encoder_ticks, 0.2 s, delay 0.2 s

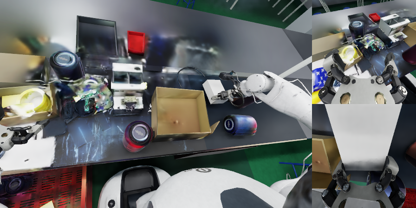R joints -140 32 126 -84 26 8 54, 478 -405 81, 20 8 -98, 9 -99 -7, 107. L joints 94 -74 -148 -118 14 -51 -76, 353 449 221, 89 -36 -29, -38 -93 0, 120. Camera 150 205 711, 40 -29 -87, -13 -96 27
451,2410,3486,1096,2344,2140,2667,107,3117,1203,360,706,2207,1473,1183,120

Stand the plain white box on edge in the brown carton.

489,2419,3559,1072,2505,2322,2710,66,3117,1203,360,706,2207,1473,1183,120
